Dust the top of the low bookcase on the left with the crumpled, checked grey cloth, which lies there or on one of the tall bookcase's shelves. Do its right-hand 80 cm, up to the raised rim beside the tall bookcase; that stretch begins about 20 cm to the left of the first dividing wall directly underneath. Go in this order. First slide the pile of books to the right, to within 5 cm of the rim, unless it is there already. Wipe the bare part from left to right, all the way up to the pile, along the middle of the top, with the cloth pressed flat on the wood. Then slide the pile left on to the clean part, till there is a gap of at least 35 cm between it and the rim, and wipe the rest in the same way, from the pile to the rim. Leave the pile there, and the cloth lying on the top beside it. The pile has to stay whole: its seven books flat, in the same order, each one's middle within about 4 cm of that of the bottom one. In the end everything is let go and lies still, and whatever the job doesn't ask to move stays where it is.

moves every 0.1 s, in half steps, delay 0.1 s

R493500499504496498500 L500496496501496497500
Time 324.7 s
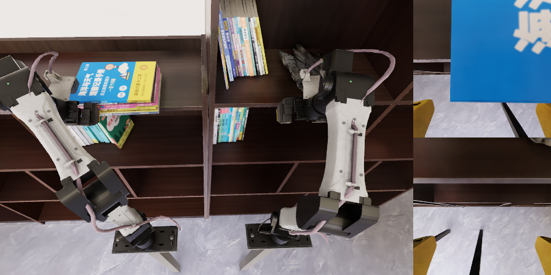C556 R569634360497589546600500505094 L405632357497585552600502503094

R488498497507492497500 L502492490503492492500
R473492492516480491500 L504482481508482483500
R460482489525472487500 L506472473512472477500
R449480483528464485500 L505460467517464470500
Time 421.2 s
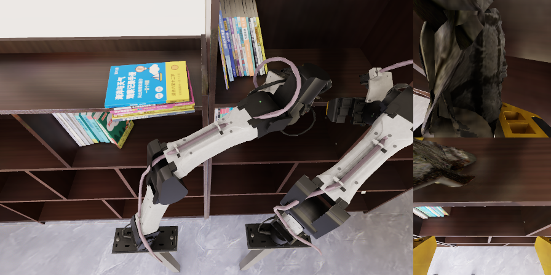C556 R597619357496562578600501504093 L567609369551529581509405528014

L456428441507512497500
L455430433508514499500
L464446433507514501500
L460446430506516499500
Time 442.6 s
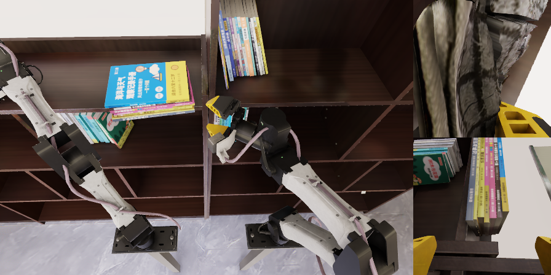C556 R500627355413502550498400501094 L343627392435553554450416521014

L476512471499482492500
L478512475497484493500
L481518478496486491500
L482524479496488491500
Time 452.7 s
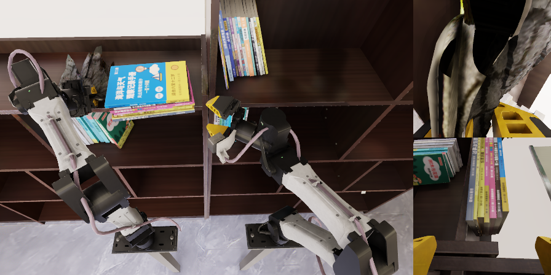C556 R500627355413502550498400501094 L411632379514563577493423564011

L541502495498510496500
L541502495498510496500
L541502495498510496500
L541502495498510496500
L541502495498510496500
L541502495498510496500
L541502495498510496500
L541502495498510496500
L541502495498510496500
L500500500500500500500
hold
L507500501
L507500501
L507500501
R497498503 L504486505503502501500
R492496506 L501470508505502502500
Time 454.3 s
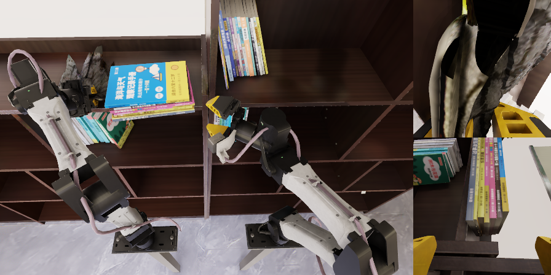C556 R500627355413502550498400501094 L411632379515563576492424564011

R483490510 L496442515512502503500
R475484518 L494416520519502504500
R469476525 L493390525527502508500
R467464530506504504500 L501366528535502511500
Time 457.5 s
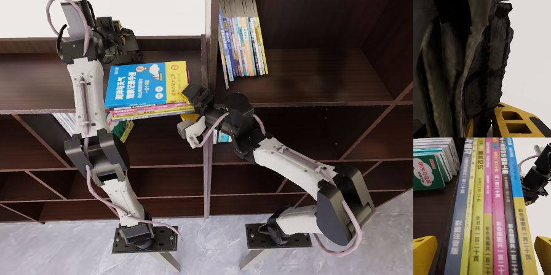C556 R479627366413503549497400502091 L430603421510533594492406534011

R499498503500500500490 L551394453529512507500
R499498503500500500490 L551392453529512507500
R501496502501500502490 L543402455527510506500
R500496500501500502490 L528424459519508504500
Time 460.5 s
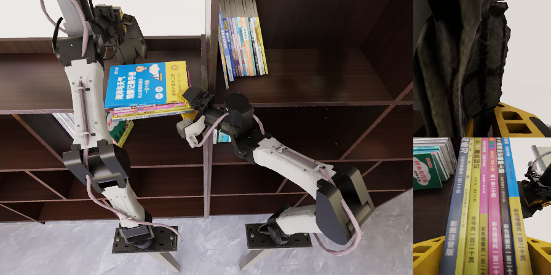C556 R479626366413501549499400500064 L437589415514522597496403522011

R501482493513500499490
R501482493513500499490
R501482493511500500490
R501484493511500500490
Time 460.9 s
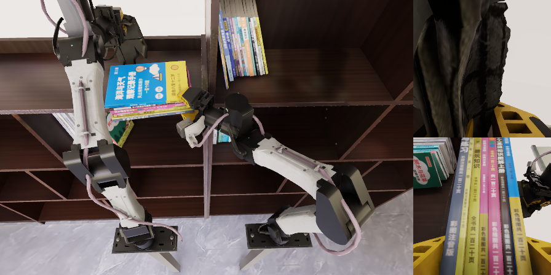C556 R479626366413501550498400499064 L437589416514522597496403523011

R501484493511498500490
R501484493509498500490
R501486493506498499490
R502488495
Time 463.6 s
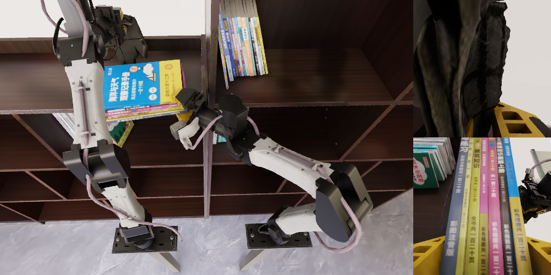C556 R474625364413501549496400495064 L437590416514522597496403523011

R407498506
R407498508
R408498510499506503490
R409500512499508503490
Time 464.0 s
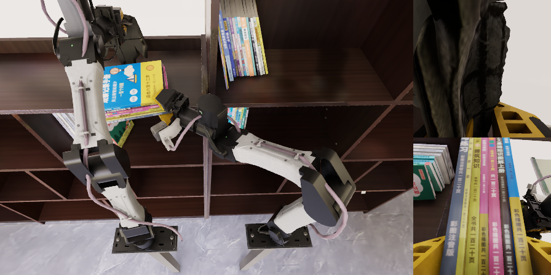C556 R460625363412501547496400494064 L437589416514522597496403523011

R410502514499508503490
R411502516499508503490
R411502516497510503490
R412502513497510503490
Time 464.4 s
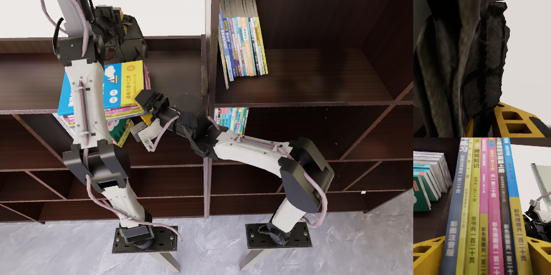C556 R447624362411500546496400493064 L437589416514522597496403523011

R412504513497512503490
R412504515497512503490
R412504515497510503490
R414504514497510503490
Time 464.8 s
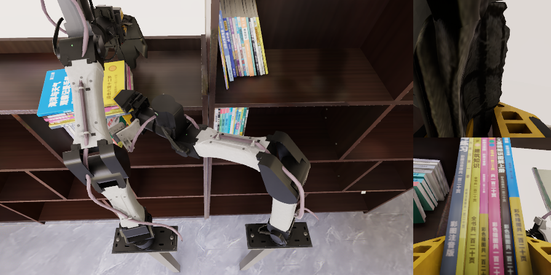C556 R433624362411500546496400492064 L437589416514522597496403523011

R416506513497512503490
R418506512497512503490
R422506511497512503490
R424508512496510502490
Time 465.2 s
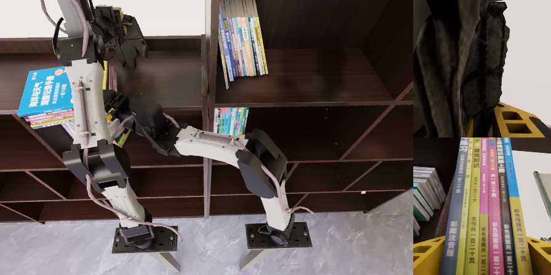C556 R420624362411500545496400492064 L437589416514522597496403523011

R428508510496510502490
R432510510497510503490
R436512509495512504490
R438512508495512504490
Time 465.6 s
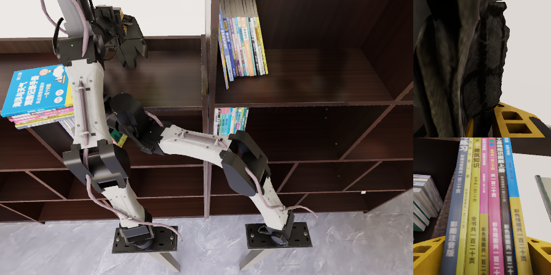C556 R409624362411501545495400492064 L437589416514522597496403523011

R442512508497510503490
R447512508497510503490
R451514508497510503490
R455514507497510503490
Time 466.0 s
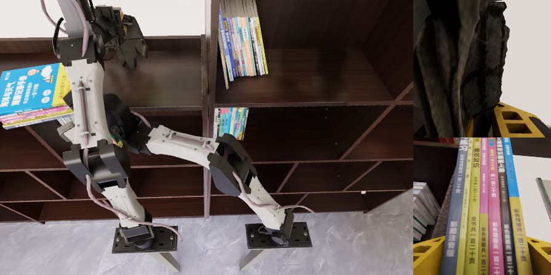C556 R401624362411501545495400492064 L437589416514522597496403523011

R468514506497510503490
R472514506496510502490
R472514506496510502490
R474514505497510503490
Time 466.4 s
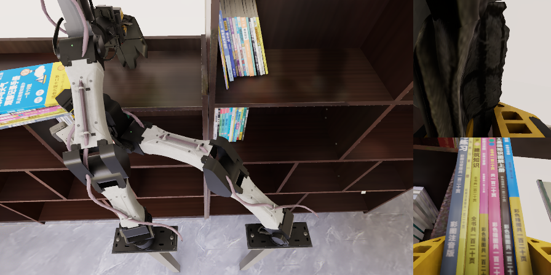C556 R396624362411501545495400492064 L437589416514522597496403523011

R474518505495510504490
R475516507495510504490
R478516505495510504490
R480516504497510503490
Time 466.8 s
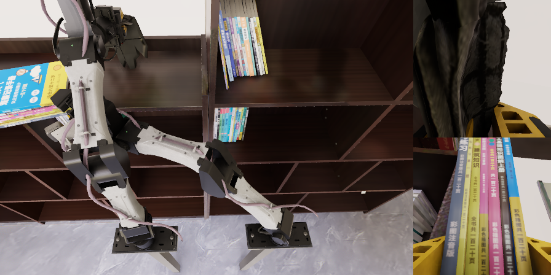C556 R393624362411501545495400492064 L437589416514522597496403523011

R481516506496510502490
R481516506496510502490
R483516505495510504490
R487518506495510504490
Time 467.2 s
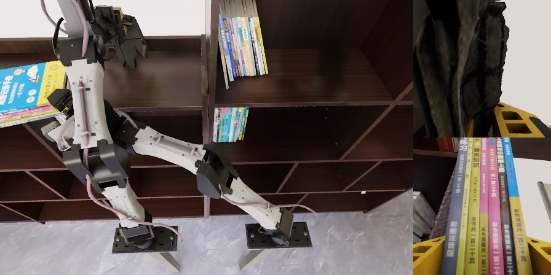C556 R391624362411501545495400492064 L437589416514522597496403523011

R492518506495510504490
R492518506495510502490
R492518506495510502490
R492516506495510504490
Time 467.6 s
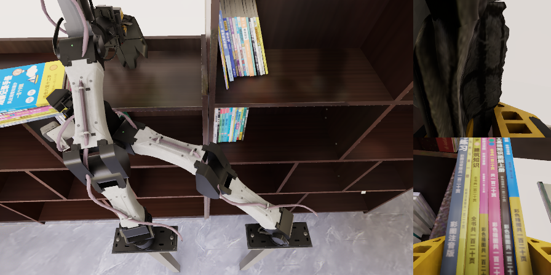C556 R391624362411501546495400492064 L437589416514522597496403523011

R494516507496508502490
R498514510498506501490
R500510511
R502510510
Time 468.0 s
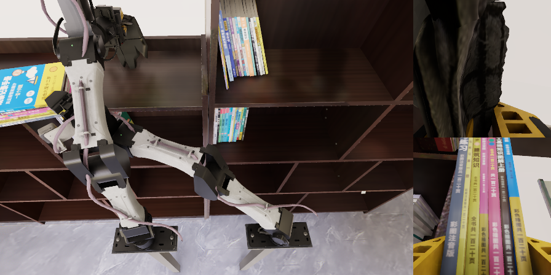C556 R390625361412500547497400493064 L437589416514522597496403523010

R502508510
R502508510
R502508510
R503508507
R502508505
R502508504
R501508502
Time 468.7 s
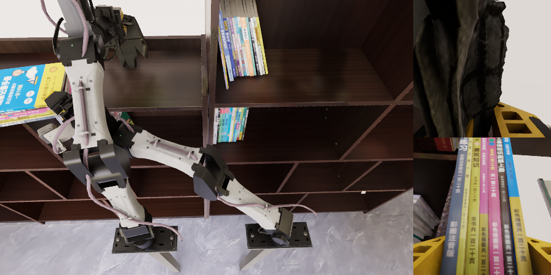C556 R389625361412499548497400493064 L437589416514522597496403523010

R501508502
R501508502
R501508502
R501508502
R501506502
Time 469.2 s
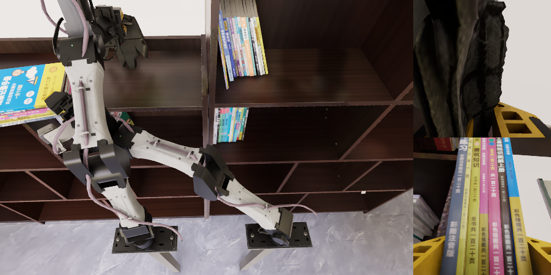C556 R389625361412499548497400493064 L437589416514522597496403523010

R501506502
R501506502
R501504502
R501506502
R501504502
R501504502
R501504502
R501504502
R501504502
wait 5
R501504502490502498490
R499502503481502497490
R499498503484502498490
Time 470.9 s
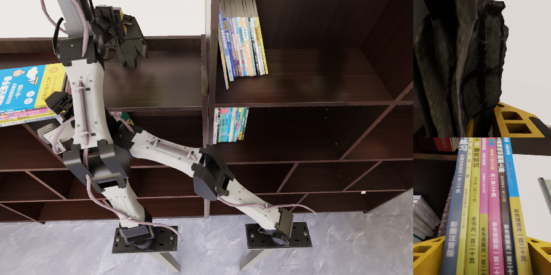C556 R390624361412501548496400496064 L437589416514522597496403523010

R493508505493500503490
R491516504490500507532
R491518504490500507532
R491516504490500507518
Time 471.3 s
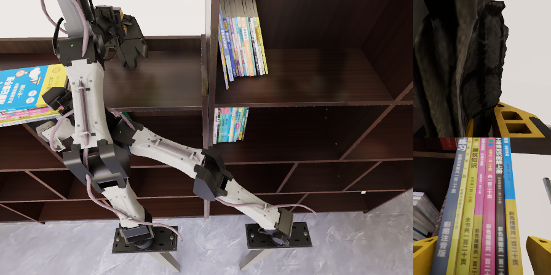C556 R391623361413504549493400495085 L437589416514522597496403523010

R489520500485498506500
R489518500485498506500
R489518500487498506500
R498516486489496505500
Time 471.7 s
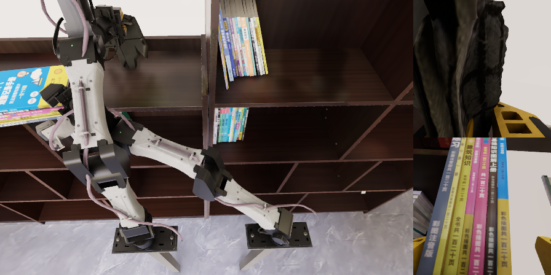C556 R391622362413503550495400496094 L437589416514522597496403523010

R506514473493496503500
R531514467494496496500
R554492463494496496500
R545478469
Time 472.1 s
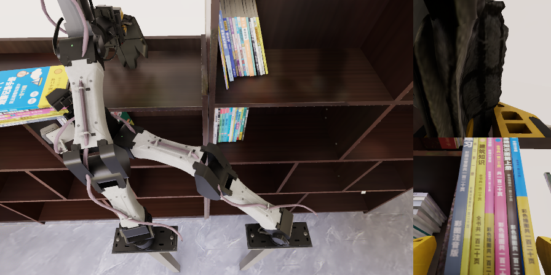C556 R392627361414502550496400499094 L437589416514522597496403523010

R526480475
R508502479
R503510481497496497500
R503508481497496497500
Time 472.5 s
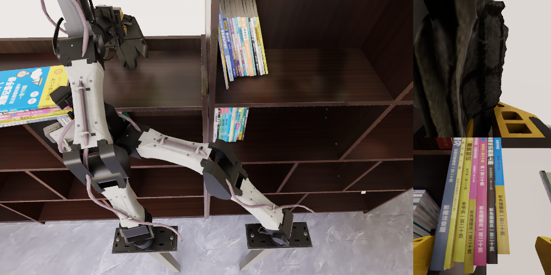C556 R396623360414501550498400499094 L437589416514522597496403523010

R503508483498496495500
R502504486
R501500488
R500502489
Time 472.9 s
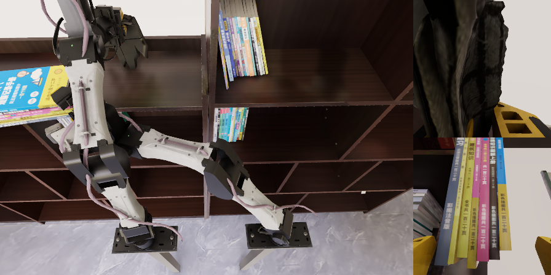C556 R397623359414502550497400500094 L437589416514522597496403523010

R498506490
R497508493
R497506497
hold
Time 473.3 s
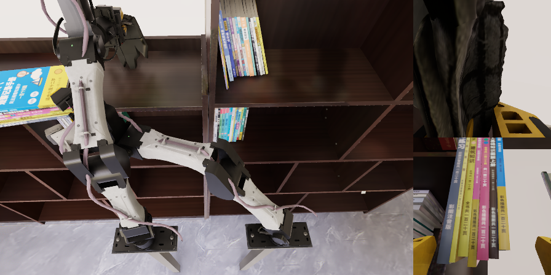C556 R398623358413503550496400500094 L437589416514522597496403523010

hold
hold
R517500503
R533502505
R559500509
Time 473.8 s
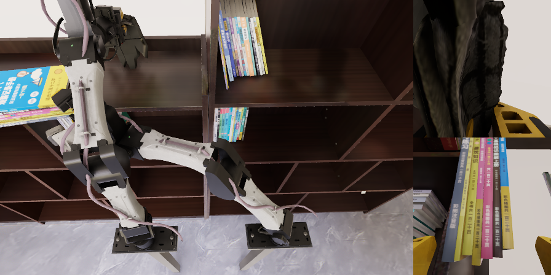C556 R398625358413504550495400501094 L437589416514522597496403523010

R577490512
R567486518
R571488521
R575502515
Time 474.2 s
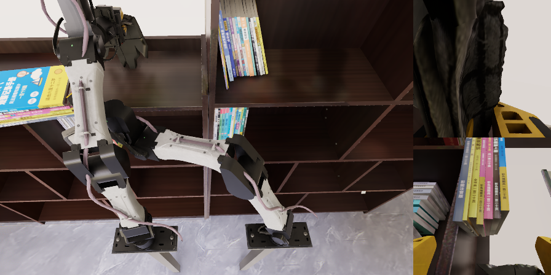C556 R409624358413504549496400500094 L437589416514522597496403523010

R583514509
R559508511
R561502508
R569506507
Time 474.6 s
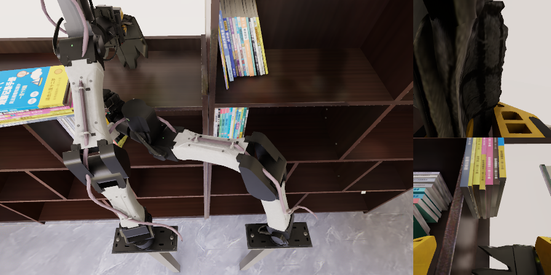C556 R421624358413504549496400500094 L437589416514522597496403523010

R584510507
R563504509
R562502506
R565508499
